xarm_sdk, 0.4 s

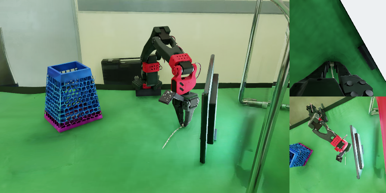R 237 111 18, 9 -3 -100, 75 66 5, 6. Camera 855 41 383, -91 -6 -41, -4 100 -7
arm.set_servo_cartesian([236.6, 111.3, 18.1, 177.1, 4.5, 131.5])
arm.set_gripper_position(48)

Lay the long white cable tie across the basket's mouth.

arm.set_servo_cartesian([239.0, 110.4, 47.8, 179.6, 3.8, 131.6])
arm.set_gripper_position(0)
